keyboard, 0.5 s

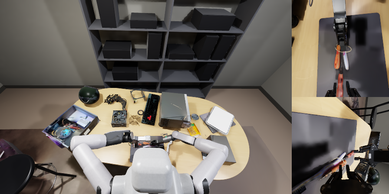R 83 1113 417, -82 57 -3, -57 -82 -2, 11. L -31 1118 421, 28 95 16, 4 15 -99, 27. Camera 1172, 2 74 67, 100 -3 0

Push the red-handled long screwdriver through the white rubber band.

R> d12 r27 w1 x1 L> a9 r21
